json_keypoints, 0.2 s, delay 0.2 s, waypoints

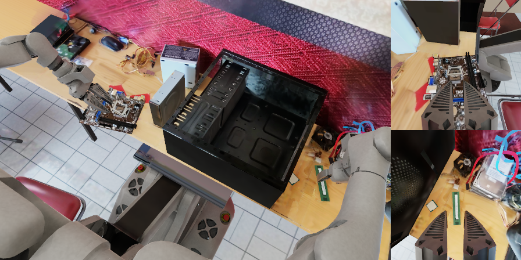R 572 -495 67, 16 7 -98, 43 -90 1, 54. L 451 356 28, 15 -54 -83, -97 -24 -1, 32. Camera 51 -282 957, 45 26 -86, 50 -86 0
{"right": {"points": [552.0, -503.2, 185.1, 555.6, -461.3, 66.8, 587.5, -528.1, 67.3]}, "left": {"points": [433.7, 420.9, 127.2, 426.1, 349.9, 27.3, 476.1, 362.5, 27.9]}}

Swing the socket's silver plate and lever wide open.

{"right": {"points": [551.6, -504.3, 185.0, 555.9, -461.1, 67.2, 587.5, -527.9, 67.1]}, "left": {"points": [430.9, 409.6, 130.9, 423.0, 338.6, 31.1, 472.5, 351.1, 31.4]}}
